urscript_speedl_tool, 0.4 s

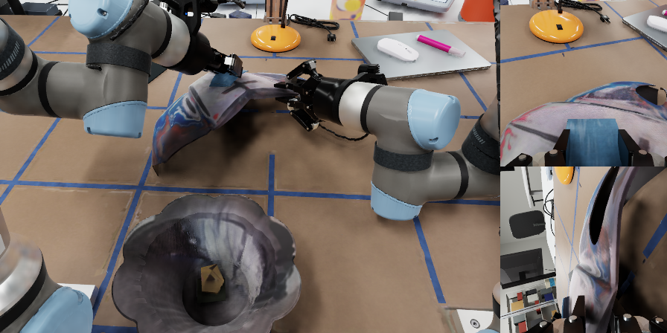R 60 394 572, -62 34 71, 13 93 -34, 22. L -46 369 609, 46 65 60, 86 -16 -49, 45. Camera 481, -1 73 68, 100 1 0

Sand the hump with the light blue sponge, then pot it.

speedl(in_tool([0.001, 0.000, 0.001, 0.00, 0.00, 0.00]), a=5) # right
rq_move(254) # right
speedl(in_tool([-0.006, 0.027, -0.011, 0.03, 0.02, 0.04]), a=5) # left
rq_move(242) # left
